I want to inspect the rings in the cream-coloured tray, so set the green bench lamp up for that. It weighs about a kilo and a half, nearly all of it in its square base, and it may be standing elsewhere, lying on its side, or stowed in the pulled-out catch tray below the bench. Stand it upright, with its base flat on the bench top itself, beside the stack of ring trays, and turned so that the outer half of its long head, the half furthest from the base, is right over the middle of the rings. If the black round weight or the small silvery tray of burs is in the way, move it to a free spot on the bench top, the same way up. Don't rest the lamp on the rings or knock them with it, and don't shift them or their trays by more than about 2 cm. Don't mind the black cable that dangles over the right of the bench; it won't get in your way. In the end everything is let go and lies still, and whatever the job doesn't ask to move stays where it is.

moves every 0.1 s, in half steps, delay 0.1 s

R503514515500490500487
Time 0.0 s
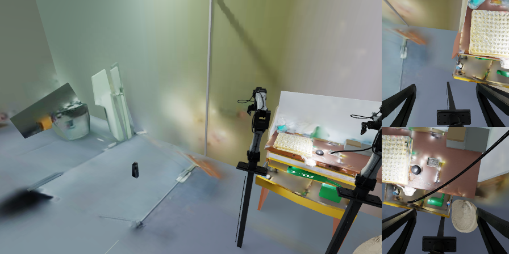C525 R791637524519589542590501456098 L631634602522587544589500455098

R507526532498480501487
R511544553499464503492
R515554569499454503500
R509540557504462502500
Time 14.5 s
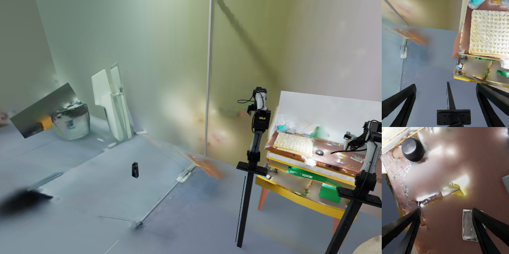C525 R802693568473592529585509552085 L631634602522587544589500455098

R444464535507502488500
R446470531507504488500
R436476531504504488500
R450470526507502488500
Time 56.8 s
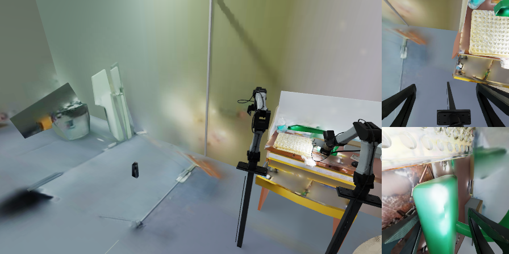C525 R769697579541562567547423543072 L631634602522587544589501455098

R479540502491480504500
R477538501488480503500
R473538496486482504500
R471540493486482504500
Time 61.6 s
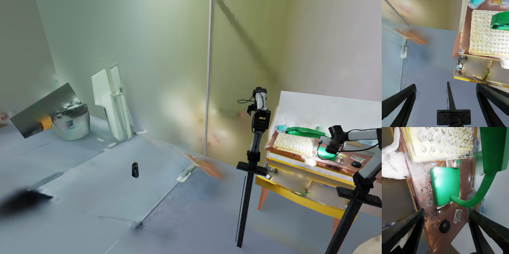C525 R760680555533570563550430551072 L631634602522587544589501455098

R509484499505504504500
R504484499
R504484499
R504484499
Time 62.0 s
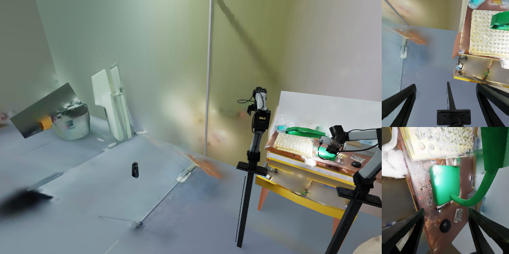C525 R760680555533570563551431551072 L631634602522587544589501455098

R504484499
R504484499
R503486501
R500490500
R500494500
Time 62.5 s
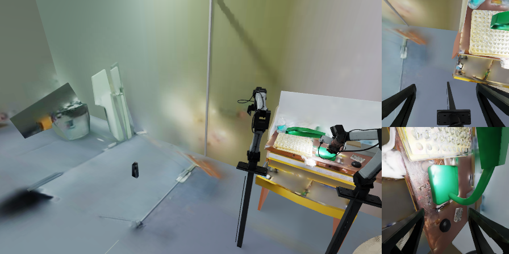C525 R761679555533569564552430549072 L631634602522587544589501455098

hold
hold
hold
hold
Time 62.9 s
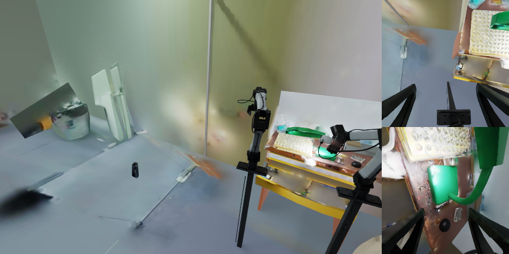C525 R761679555533569564553430549072 L631634602522587544589501455098

hold
hold
hold
hold
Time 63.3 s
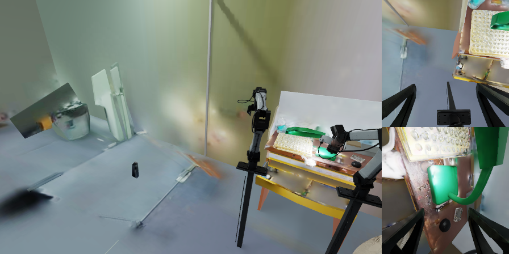C525 R761679555533569564553430549072 L631634602522587544589501455098

hold
hold
hold
hold
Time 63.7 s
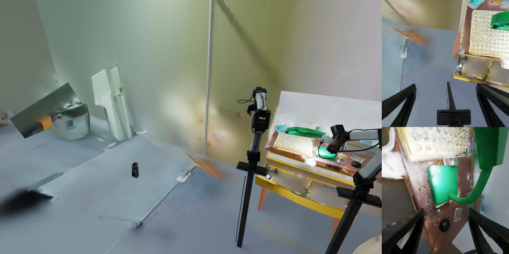C525 R761679555533569564553430548072 L631634602522587544589501455098

done
